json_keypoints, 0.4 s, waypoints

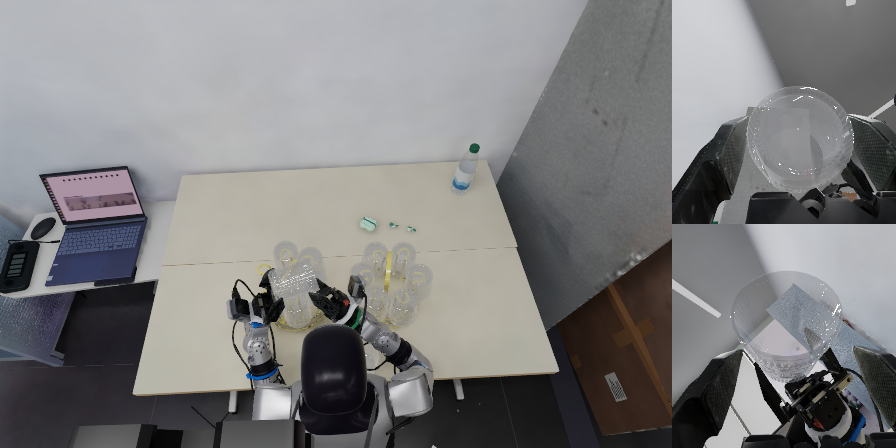R 230 53 330, 36 71 60, 75 17 -64, 81. L 227 126 357, 18 -42 89, -96 -27 7, 71. Camera -129 -6 1128, 55 -1 -83, -6 -100 -3
{"right": {"points": [186.8, -32.3, 258.1, 192.5, 44.5, 363.1, 268.2, 61.3, 297.9]}, "left": {"points": [205.7, 175.7, 250.3, 183.6, 113.5, 360.3, 270.7, 138.1, 354.3]}}

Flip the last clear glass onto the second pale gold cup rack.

{"right": {"points": [140.6, -116.4, 185.1, 124.4, -15.1, 265.5, 211.3, -10.4, 212.6]}, "left": {"points": [230.4, 215.3, 276.1, 253.6, 124.1, 359.4, 318.7, 157.9, 344.7]}}
